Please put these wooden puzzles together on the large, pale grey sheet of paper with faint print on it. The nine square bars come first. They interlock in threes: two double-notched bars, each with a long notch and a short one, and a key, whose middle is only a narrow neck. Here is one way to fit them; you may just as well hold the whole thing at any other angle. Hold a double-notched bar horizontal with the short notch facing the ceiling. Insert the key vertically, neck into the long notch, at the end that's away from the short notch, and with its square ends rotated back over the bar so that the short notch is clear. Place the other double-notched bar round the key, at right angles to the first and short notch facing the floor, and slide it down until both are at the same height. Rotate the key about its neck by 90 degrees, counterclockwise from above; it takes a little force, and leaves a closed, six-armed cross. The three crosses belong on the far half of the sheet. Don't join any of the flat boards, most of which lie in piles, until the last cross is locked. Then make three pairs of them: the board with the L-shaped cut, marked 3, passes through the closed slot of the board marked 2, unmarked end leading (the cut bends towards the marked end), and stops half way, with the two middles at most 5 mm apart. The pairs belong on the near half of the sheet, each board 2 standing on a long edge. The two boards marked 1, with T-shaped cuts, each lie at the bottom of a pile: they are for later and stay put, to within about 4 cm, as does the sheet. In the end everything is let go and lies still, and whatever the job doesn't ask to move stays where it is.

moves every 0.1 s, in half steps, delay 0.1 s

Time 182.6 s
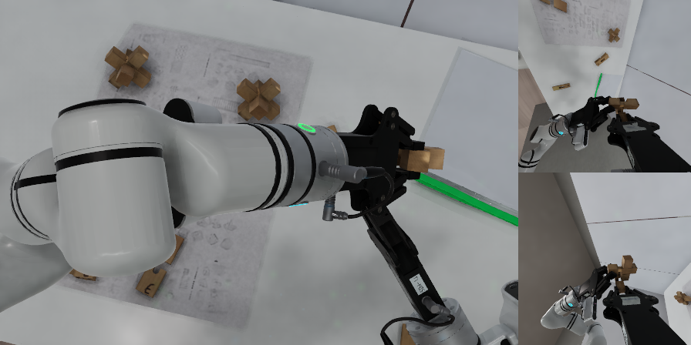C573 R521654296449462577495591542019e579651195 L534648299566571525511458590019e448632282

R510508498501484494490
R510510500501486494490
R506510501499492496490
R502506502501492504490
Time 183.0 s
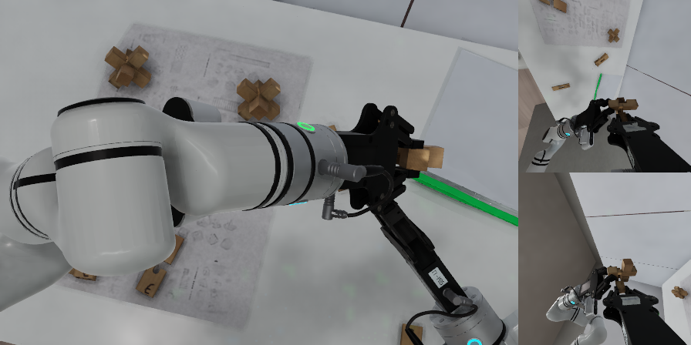C573 R523655296440463571494590542019e583648201 L534648299565571525511458590019e448631282

R500500500500490514490
R498500500502494510490
R498502498
R498502498
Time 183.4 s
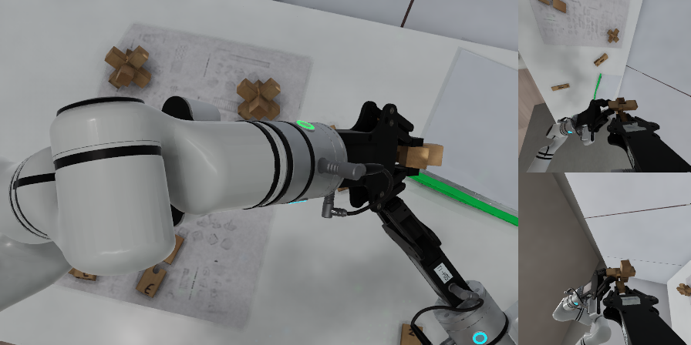C573 R524655296440459568487590542019e581649205 L534648299565571526511458590019e448631282

R496502499
R496502499
R496502499
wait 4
R506504501498500498490
R513508504
R515508504
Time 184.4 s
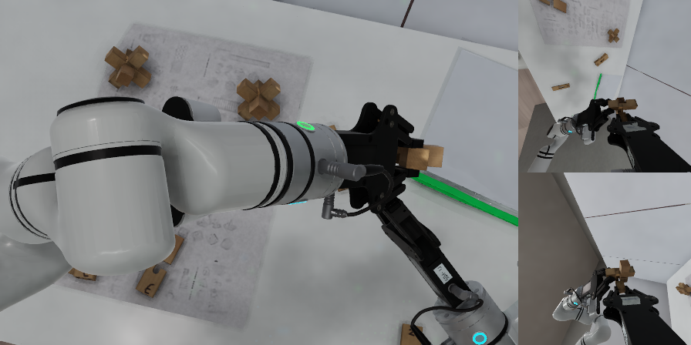C573 R524655296439459568486590542019e581649205 L534648299565571525511458590019e448631282

R514504502
R512502500
R512502500
R510500500
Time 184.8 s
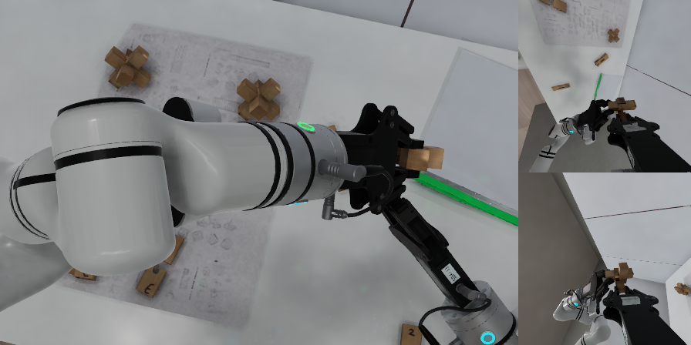C573 R526656296439459568486590542019e581649206 L534648299565571525511458590019e448631282

R508496499
R508494499
R508494499500502498490
R511494502499500492490
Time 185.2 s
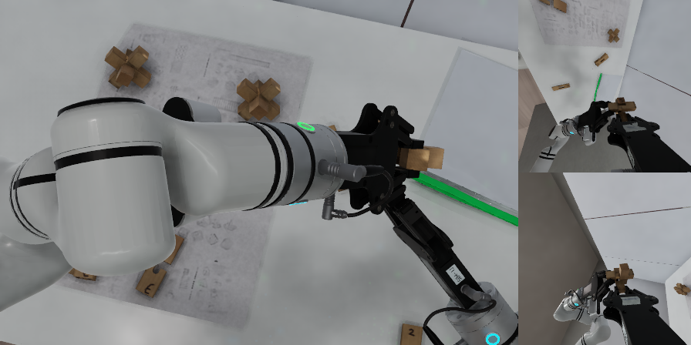C573 R527655295439460568487590541019e582648205 L534648299565571525511458590019e448631282

R513494504500500490490
R513494506500500490490
R514494510500502490490
R516496509501502494490
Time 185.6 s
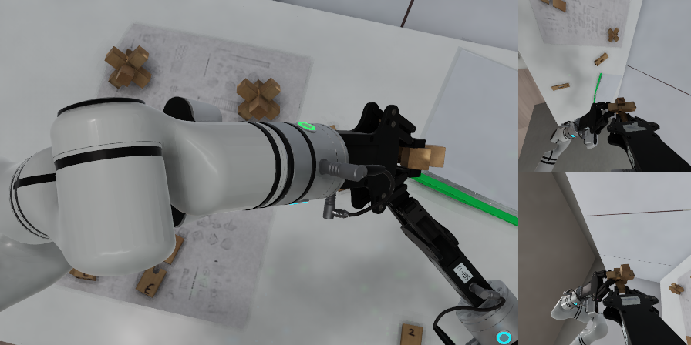C573 R528655296435465568492591540019e585645205 L534648299566571525511458590019e448631282

R520498509
R522500508 L498504498
R524500508500506500490 L498504498
R526502508498510500490 L498504498
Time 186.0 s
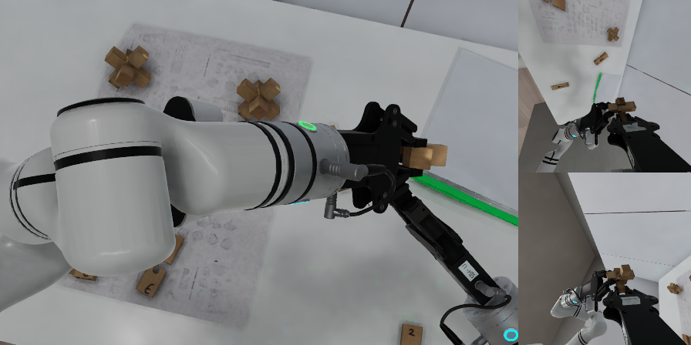C573 R528655296434465566493591541019e586644205 L534648299566571525511458590019e449631282

R528502507498510502490 L496504501
R527506505498510502490 L496504501
R529510505498512502490 L494504503
R526508508498512502490 L495504505
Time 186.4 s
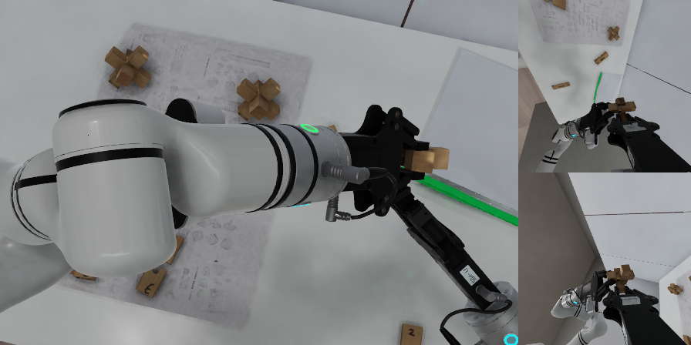C573 R529655295435464567493591541019e586645204 L535648298566571524512458590019e449632282

R522506510498510500490 L493502507
R520506511498508500490 L493502509
R520506511498508500490 L493502509
R522506510498508500490 L493502507
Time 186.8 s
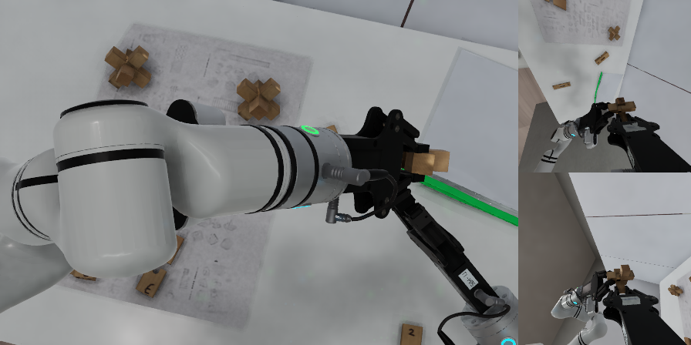C573 R529655294437464568493591542019e585645203 L535648298566571524512458590019e449632282

R522506510498508500490 L493502507
R522506510498506498490 L493502507
R522506510498506498490 L493502507
R522506510498506498490 L493502507
R520506511498508498490 L493502507
R520506511498508500490 L493502509
R522506510496506501490 L493502507
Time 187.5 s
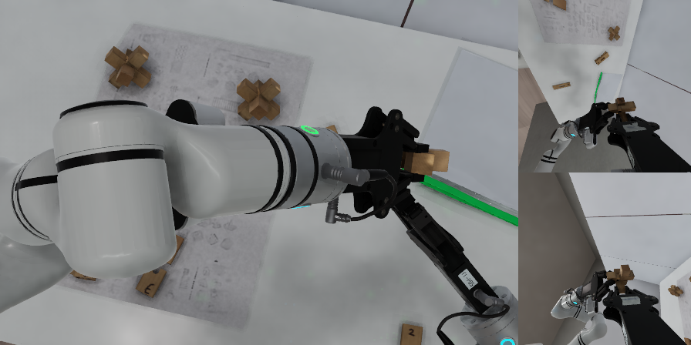C573 R529655294437464568493591542019e585645203 L535648298566571524512458590019e449632282

R522506510496506501490 L495502507
R522506510498506498490 L495502507
R522506510498506498490 L493502507
R522506510498508498490 L493502507
R520506511498508498490 L493502507
R520506511498506498490 L493502507
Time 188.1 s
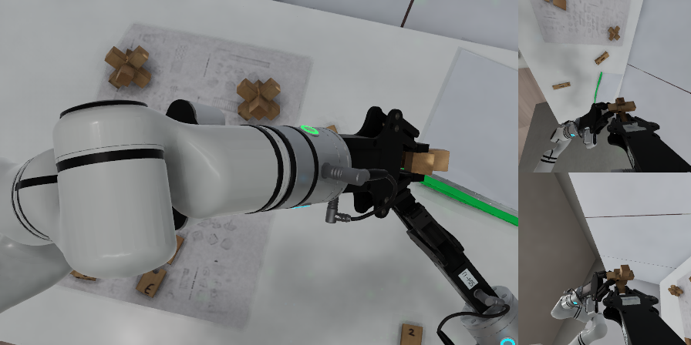C573 R529655294437464569493591542019e585645203 L535648298566571524512458590019e449632282

R522506510498506500490 L495502507
R522506510498506500490 L495502507
R520506511498506498490 L493502507
R520506511498506498490 L493502507
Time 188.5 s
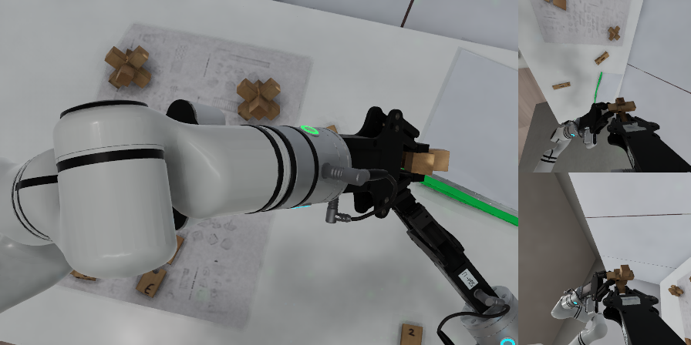C573 R529655294437463568493591542019e585646203 L535648298566571524512458590019e449632282

R520506511498506498490 L493502507
R512504508498506500490 L493502507
R503502508498504502490 L493502507
R505502507 L495502507
R501500506499504504490 L497500505
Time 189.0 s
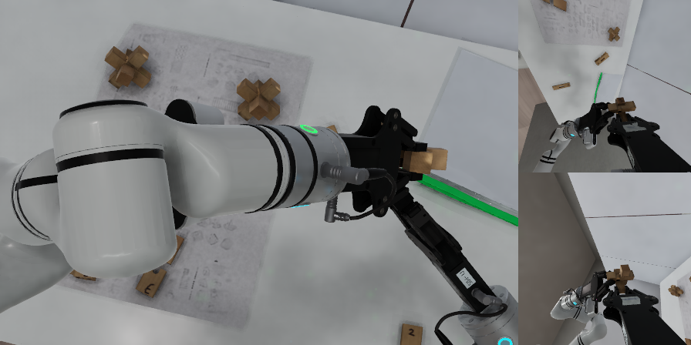C573 R529655295437463569493591542019e585646203 L534648298566571525512458590019e449632282

R497500505499504504490 L497500505
R496498503
R494498503501506506490
R492500501500508510490
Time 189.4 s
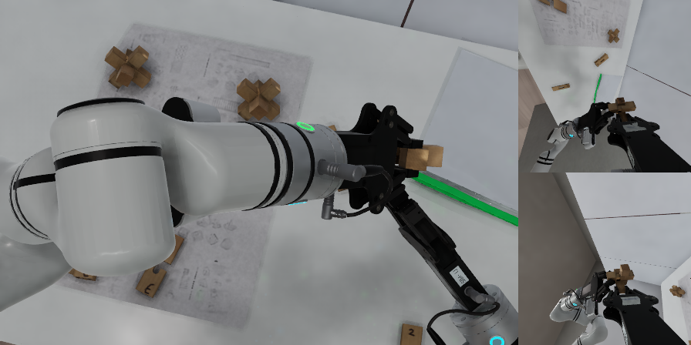C573 R528655296440462570492591541019e584647202 L533648299565571525511458590019e448631282

R494500501499506508490
R498502500501506504490 L504498497
R500504502501506504490
hold
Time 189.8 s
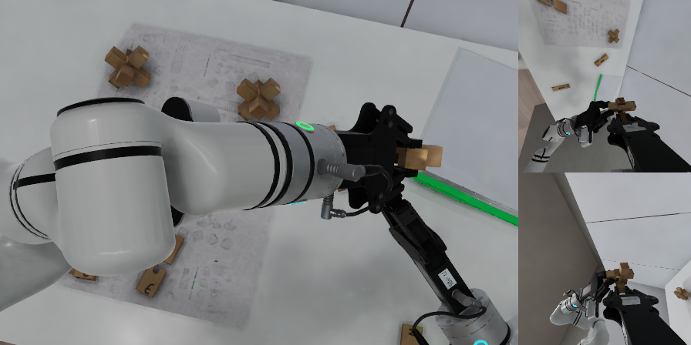C573 R526655296444459572489590542019e581650201 L533649299565572525511458590019e448631282

hold
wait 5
R502502502
R505504503
R508504501
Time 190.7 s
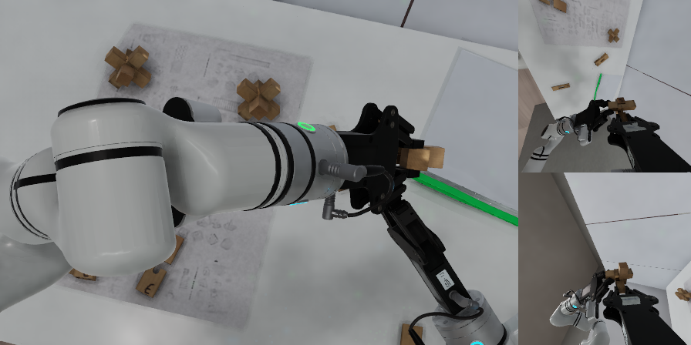C573 R527656296446459573488590542019e580650201 L534648299565571525511458590019e449631282

R510502500
R510502500500502500490
R510500500
R508502501
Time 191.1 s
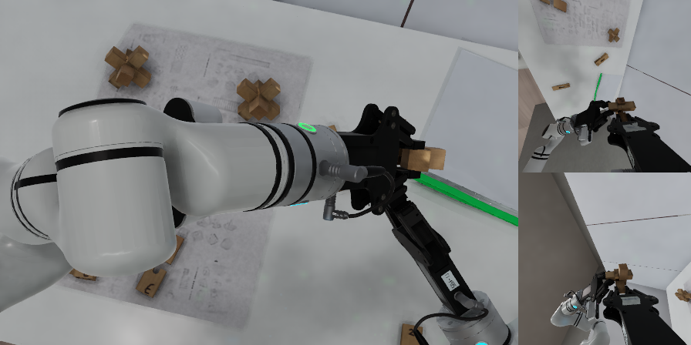C573 R528656296446458573488590543019e580650201 L534648299566571525511458590019e449631282

R506502501
R507502503
R507502503
R507502503
R507502503
R507502503
R505502503
R505502503
R505502503
R505502503
R505502503
R507500503
R505498503
R505496505498504500490
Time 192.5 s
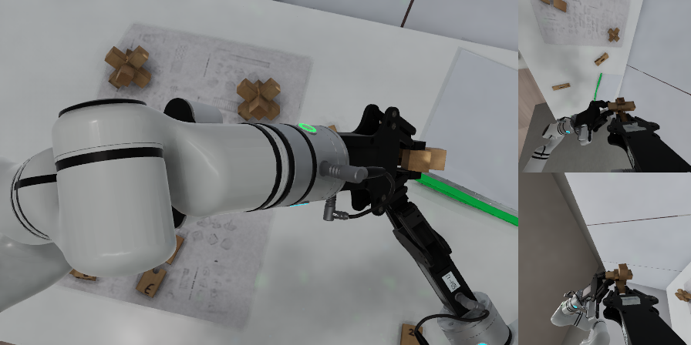C573 R528656295446458573488590543019e580650201 L534648299566571525511458590019e449631282

R507494505
R509492505
R509492505502502498490
R511492504501502496490
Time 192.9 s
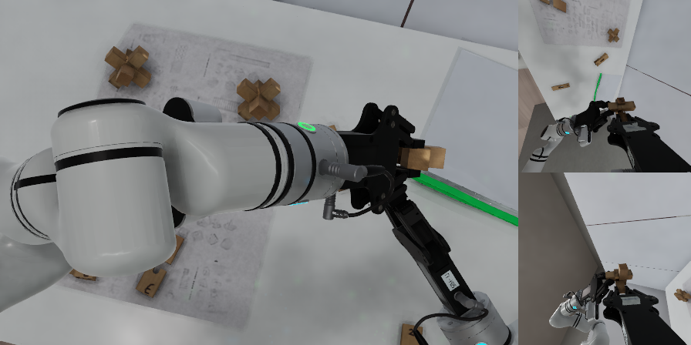C573 R528656296446460574489590542019e581650200 L534648299566571525511458590019e449631282

R509492505
R509492505
R509492505
R509494503
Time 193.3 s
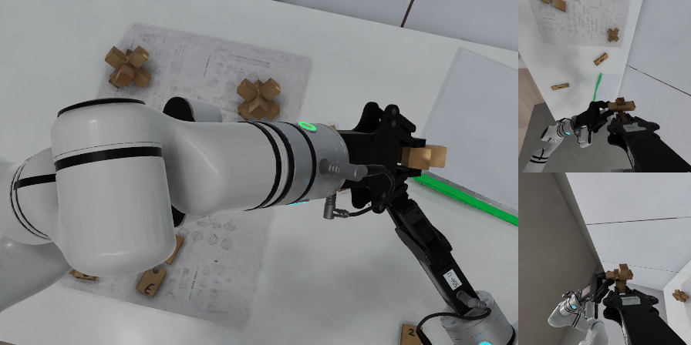C573 R528655296445461574491591542019e582649200 L534648299566571525511458590019e449631282

R509494503
R509494503
R507494503
R507494503
R507494503
R507494503
R498496498 L501502496
R496496499 L503504493
R496496499 L503502493
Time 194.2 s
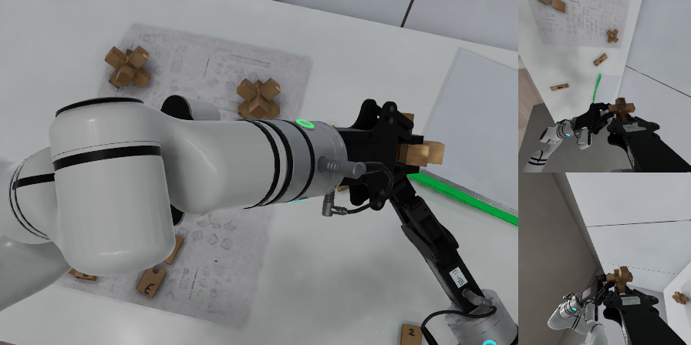C573 R530655297446461575492591542019e582649199 L534648300566571526510457590019e448631282

R496496499 L503502493
R496496499 L501502496
R496496499 L501502496
R496496499 L501502496
R498496498 L501502496
L501502496
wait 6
R502498500502502498490
R504498499501504494490
R508500499501504492490 L500504498
R512500500501504492490 L498504498
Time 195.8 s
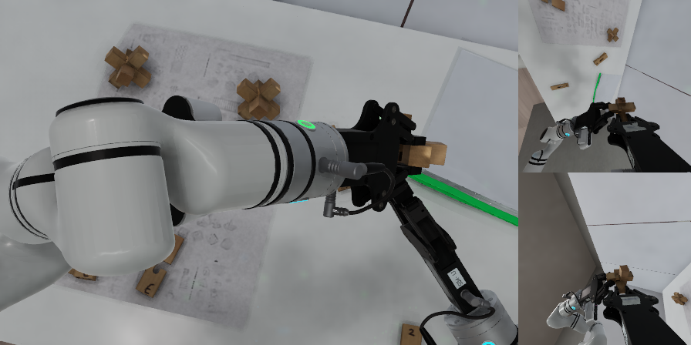C573 R529655296446462575494590542019e582648199 L534648299566571526511457590019e448631282

R514502500 L498504498
R516504501 L496504501
R518504501 L496504501
R519506503498506500490 L494506503
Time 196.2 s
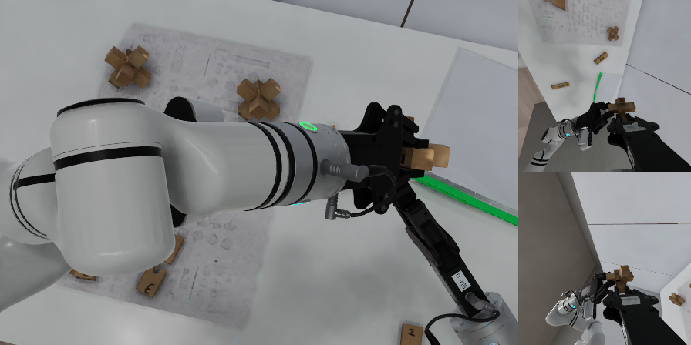C573 R530655296445463575497590543019e583647198 L535647299566570525511458590019e449631282

R521506503498506500490 L495506505
R523508502498506500490 L493506505
R519508503 L493504505
R511504504 L495504505
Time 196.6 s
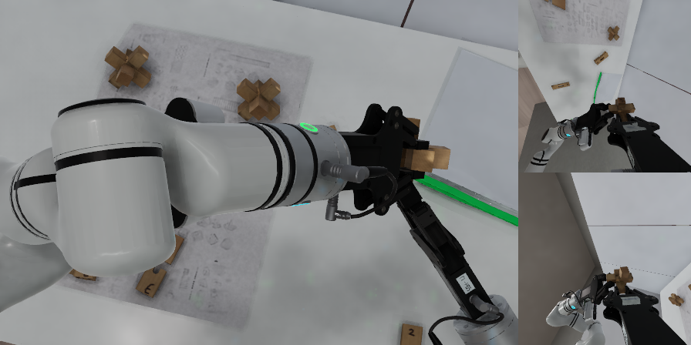C573 R531655295446463575497590543019e583647198 L535648298566571525511458590019e449631282

R509504505 L495502505
R509504505 L495502505
R511504502 L497502505
R511504502 L497502505
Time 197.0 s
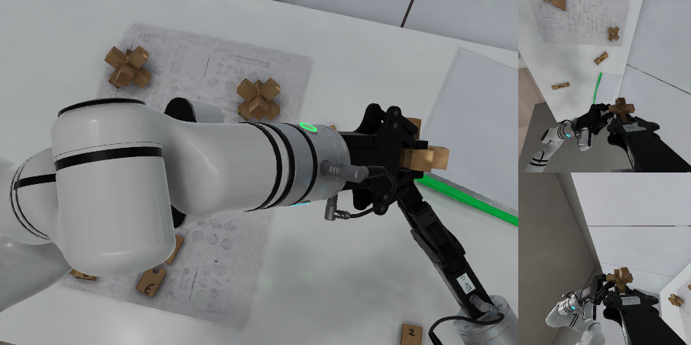C573 R531655295446463576497590542019e583647197 L534648299566571525511458590019e449632282

R511504504 L496502503
R511504504 L494502503
R509504503 L495502505
R507504503 L496502503
R504502501 L496502503
L496502503
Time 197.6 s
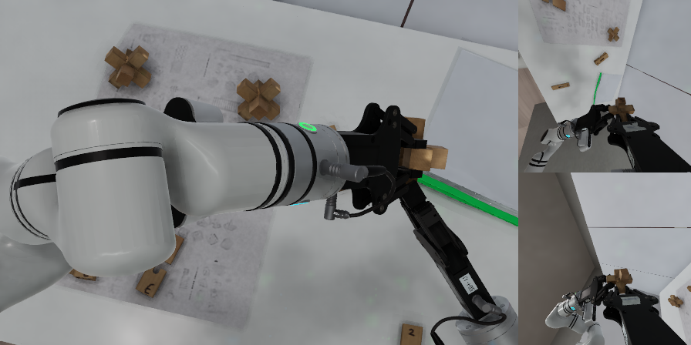C573 R532655296447463576497591542019e583647197 L534648299566571525511458590019e449632282

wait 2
R500502502
R500502502
R502502502
R506500499
R506500501
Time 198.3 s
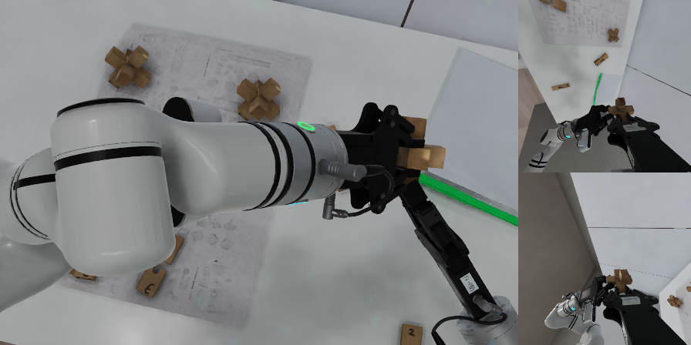C573 R533656296447463576498591542019e583647197 L534648299566571525511458590019e448632282

R508502501
R504502501502502500490
R502500502
hold
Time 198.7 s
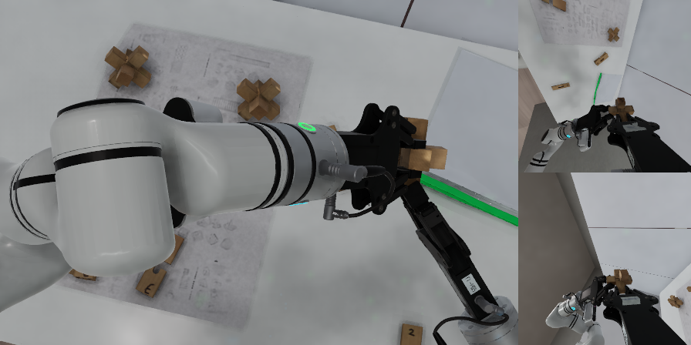C573 R533656295447462576497590543019e583647197 L534648299566571525511458590019e448632282

hold
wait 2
R502502502500500500514
R502502502500500500511
R500502500500500500509
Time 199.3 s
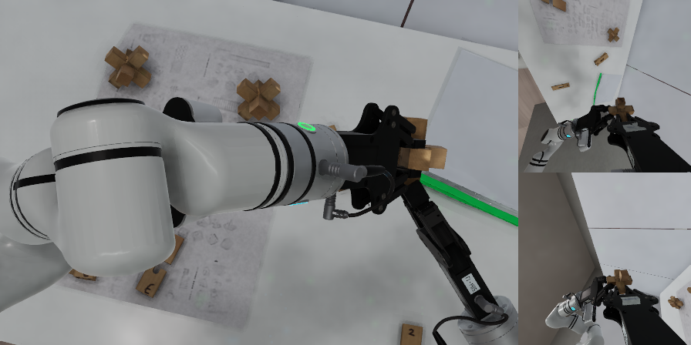C573 R534655296448462577498590543024e583648197 L534649299565571525511458590019e448632282

R487506494 L507492503
R487506494 L506492501
R489504496 L506492501
R493504497 L504494501
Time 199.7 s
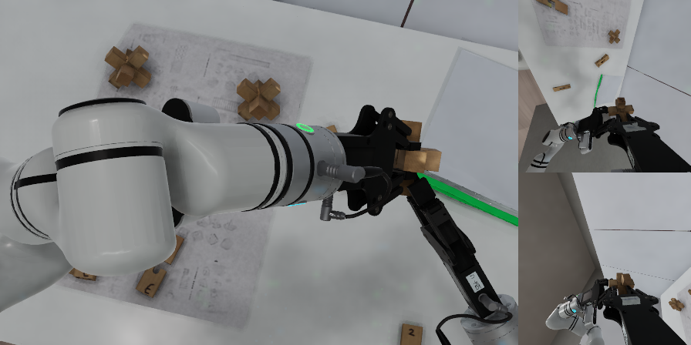C573 R534655296448462576498590544029e583648197 L533649299565572525511458590019e448632282

R498504500 L504496501
hold
hold
R507508491
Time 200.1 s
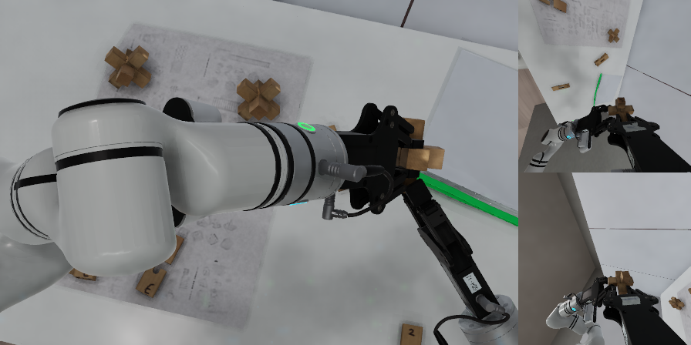C573 R533655296448462576498590544029e583648197 L534648299565571525511458590019e448632282

R513512482
R514538477497500496500 L490508502500508500490
R513564480497500492500 L481516505500518500490e455506510
R508548488497502494500 L481514509498510500490e461502511
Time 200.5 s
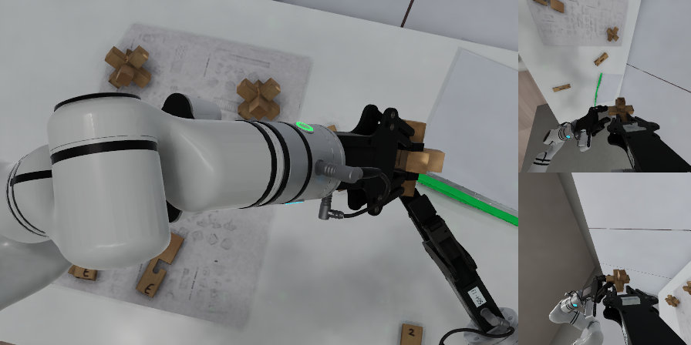C573 R535660292447463576499590543029e582649197 L533649298567571522516457589019e447632282

R496546503499500492500 L476516514498510500490
R486558511498500488500 L473522507500520500490
R482564515498500488500 L468526514498518500490
R470534525497498482500 L468528512498520500490
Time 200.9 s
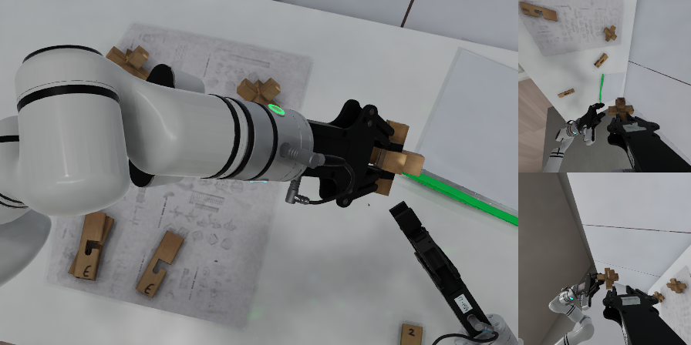C573 R534671293444467576504591542029e578652201 L529653300569571514527457586019e438634283

R459512535496498478500 L468528512498522500490
R461494531497498482500 L468526514498518500490
R470488525498498490500 L474522513498514500490
R479482522499500494500 L477518508498514500490
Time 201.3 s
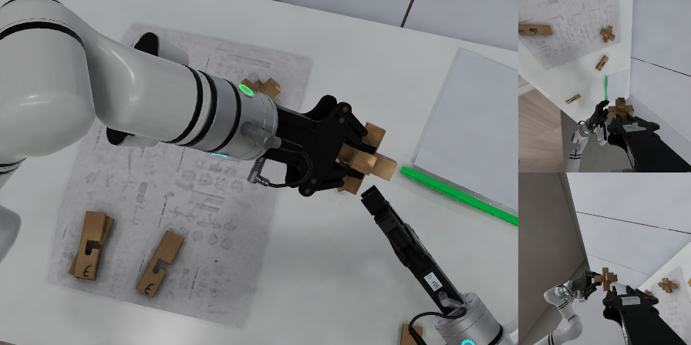C573 R526674299440477577515591539029e579651203 L523658301570571503541457580019e431636283

R487482520 L479516508498512500490
R493482517 L483514507498510500490
R495488515500500498500 L487510504498508500490
R496490511 L490506502
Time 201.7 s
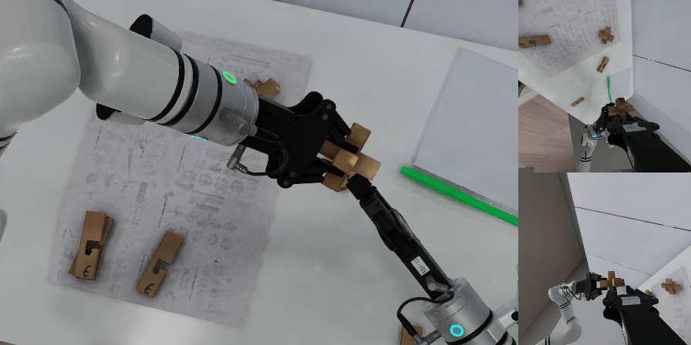C573 R523672302439479576517591539029e581650204 L520661303570571496548457576019e429636283

R500490512 L490508500498506500490
R500490514 L487512498498510500490
R499490516e494506501 L486514498496510503490
R501488516 L485514496496508503490
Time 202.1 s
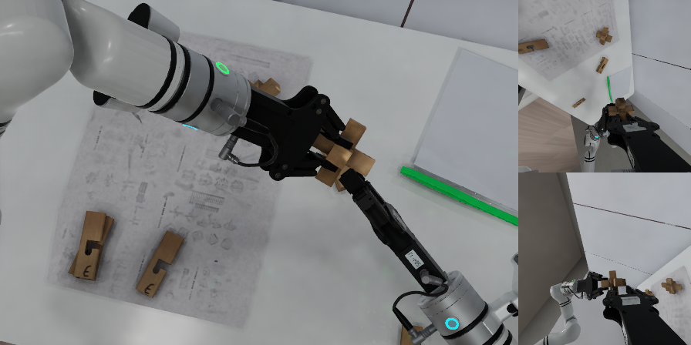C573 R521672303438480576518591538029e581649204 L518661304570571493551456574019e428636283

R506488513502504502470 L490510492496506503490
R503498506500502500470 L496504499
R503496504502500500481
R502496502502500500481
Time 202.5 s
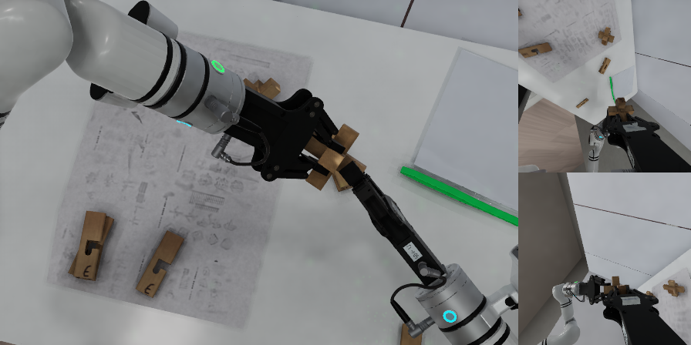C573 R521670305439479576518590539019e580650204 L517663304569572490554458573019e427635283

R502498502500502500481
R502498502
R504496501
R504498501
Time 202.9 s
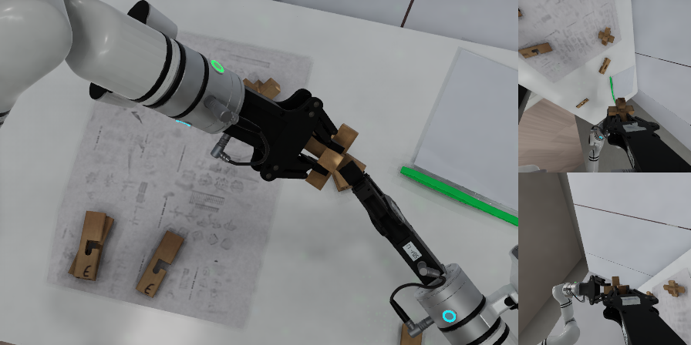C573 R521670305439480577518590539019e580650204 L517663304569572490554458573019e427635283

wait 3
R500498500495498505490 L497502496507500495490
R500496498487498508490 L497504492513502492490
R498496498480498514490 L494510489520502486490
R497494496475496519490 L494512487524502484490
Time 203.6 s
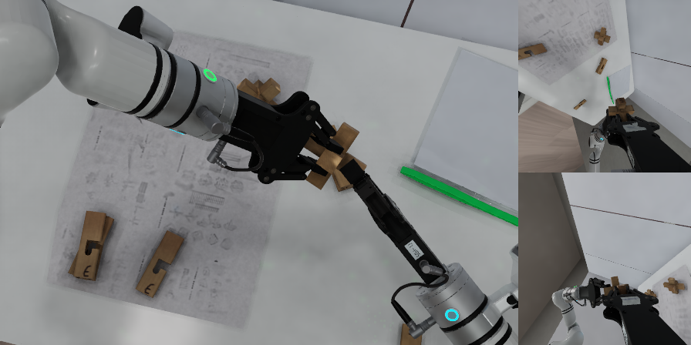C573 R521670305439481577514593533019e582648203 L516663303573569495552450569019e424639280

R497496496473496521490 L494514487525502481490
R499496496473496519490 L494514487525502481490
R499498496471496519490 L494518487525502481490
R500498498471498519490 L494518489525502481490
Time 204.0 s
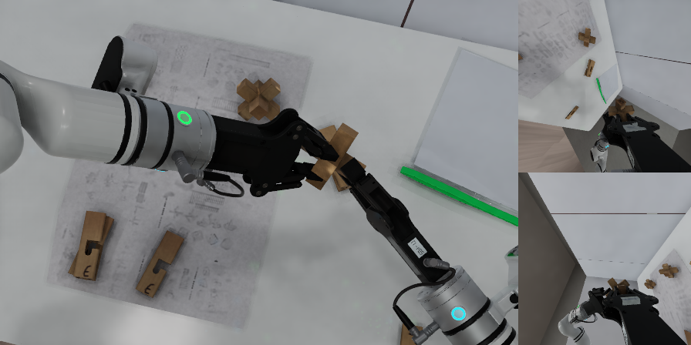C573 R521670305439489578500599514019e586644201 L515664302582558506545430556019e418650268

R500498500471498519490 L494518491523502482490
R502498500471496521490 L494518491521502482490e467532427
R502498500471496519490 L495518493521502482490e465524427
R500498502471496519490 L493520493523502482490
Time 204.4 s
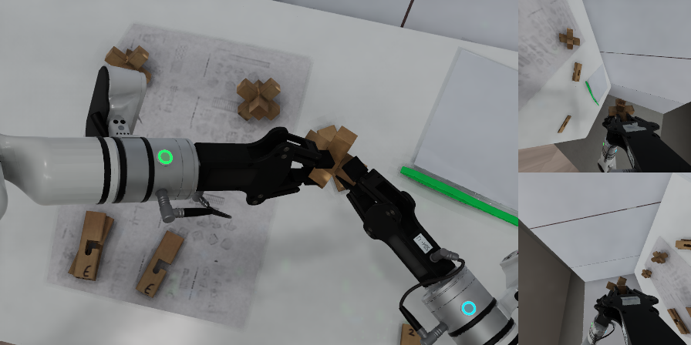C573 R521670304438497579485599493019e590639201 L515666302589543515535415539019e413658254

R503500504474498517490 L495514497522502484490
R507504505478500514490e510484500 L500508498520502484490e480506457
R507504503487502508490e503494495 L500506498511500492490e480498481
R504504501 L497506496
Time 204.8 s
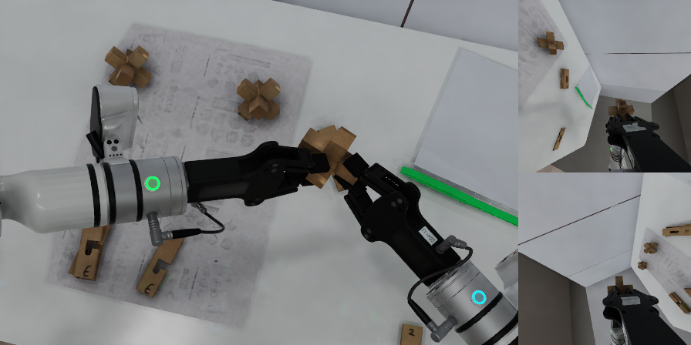C573 R520670304437502578474594476019e593635203 L514667302593530520525406523019e410661243

R506504501 L499502496
R507504503 L499504496
R507504503 L501504496
R507504503 L501504496
R506504501
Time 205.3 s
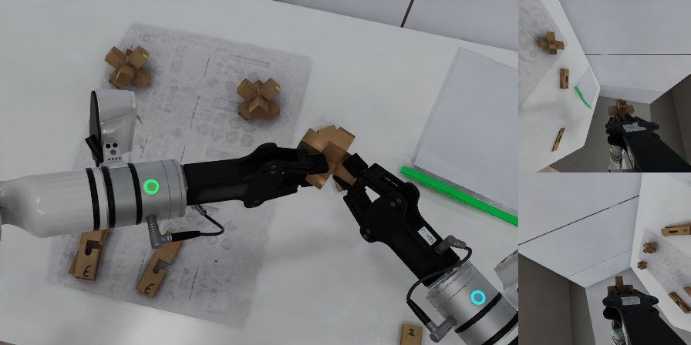C573 R520670304437503578474593476019e593635202 L514667302593529520525406523019e409661243

R506504501
R505504503
R505502503
R505502503
R505502503
R505502503
R504502501
R504502501
R505502503
R505502503500500500514
R505502503500500500512
R504502501500502498510
R495498497 L499496504
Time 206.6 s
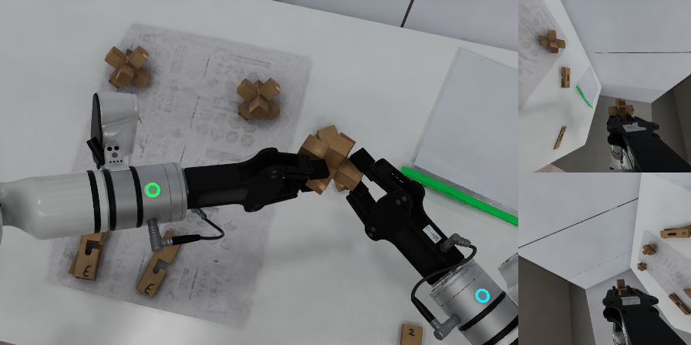C573 R522670305438503578474593476030e593635202 L514668300593530519526406523019e409661242

R495500497 L499496506
L499496504
L499498504
R503500491
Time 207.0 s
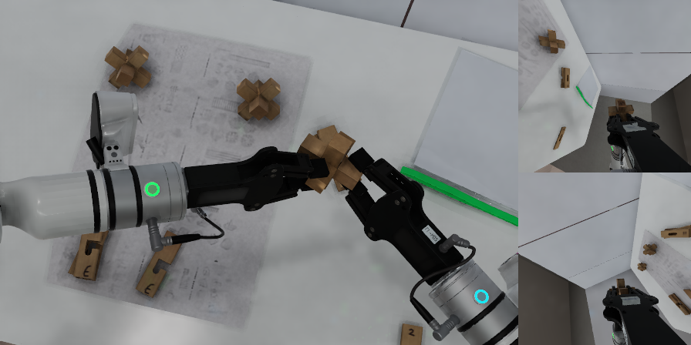C573 R522670305438503578474594476030e594634202 L514668301593530519525406523019e409661242

R509500484
R519506470497498496500
R524512461497496492500 Le482490511
R523522459495492485500 Le478488514
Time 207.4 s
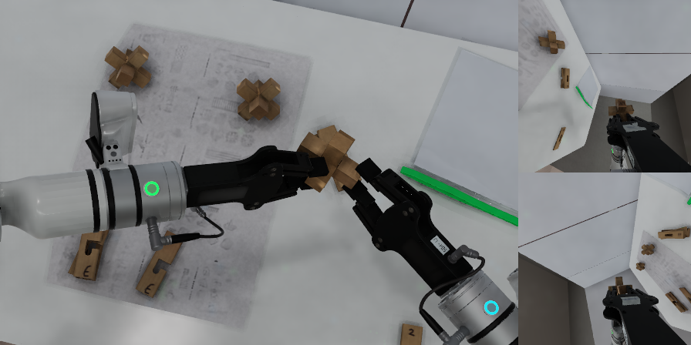C573 R524670301437504578476594475030e595632200 L514668301593530520525406523019e409661243

R520530462492490479500
R516532465492488475515 L493510505499502504490
R512530465492488475515 L484518513499502508490
R511528470492490477510 L470534525500500514490
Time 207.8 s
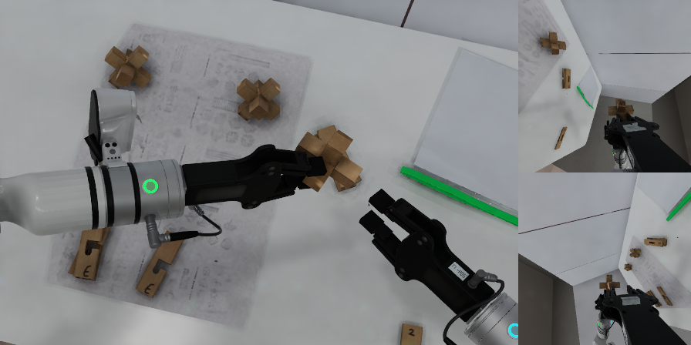C573 R528676294434518573492595469039e599623199 L513669302593532519527407523019e406659245

R510524474495490481500 L461546531501500516490
R506520479495492485500 L461546531501500516490
R507520481495494485500 L461546533499498518490
R506520479495492483500 L459546533501500518490
